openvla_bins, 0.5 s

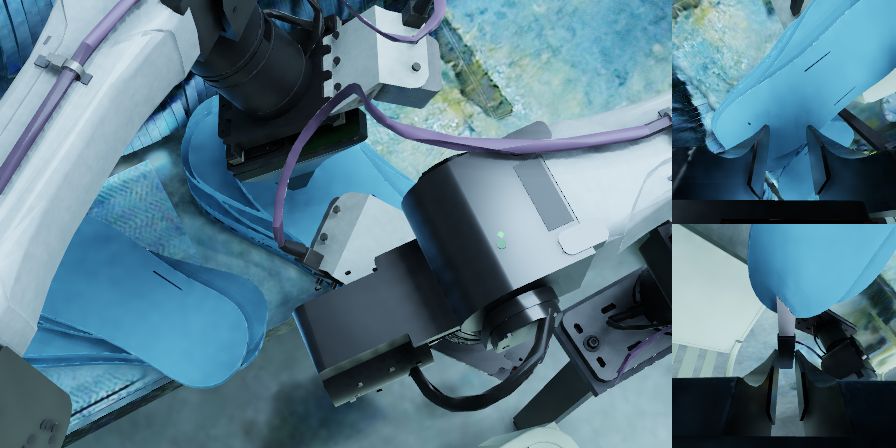R 119 79 654, 5 18 98, 41 -90 15, 17. L -28 -55 689, 49 35 80, 3 91 -41, 40. Camera 804, 1 -39 -92

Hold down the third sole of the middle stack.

128 130 131 130 132 127 33 130 133 142 127 128 127 118
